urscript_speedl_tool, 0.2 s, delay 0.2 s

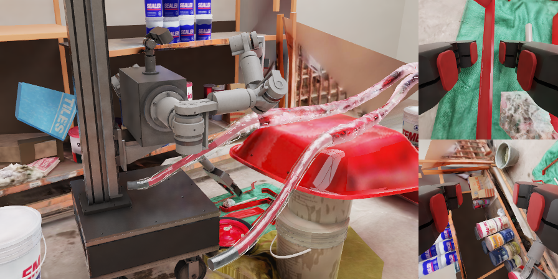R 251 373 1947, 17 47 87, -10 88 -46, 106. L 172 1187 2257, 53 75 39, 59 0 -81, 53. Base. Head 0 60. Camera 1218, 0 34 94, 100 0 0

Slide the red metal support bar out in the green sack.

speedl(in_tool([0.002, -0.001, -0.001, 0.00, 0.00, 0.00]), a=5) # right
rq_move(0) # right
speedl(in_tool([-0.007, 0.002, 0.014, 0.00, 0.00, 0.00]), a=5) # left
rq_move(135) # left
set_base([0.000, 0.000, 0.01])
set_head([0.00, 0.00])
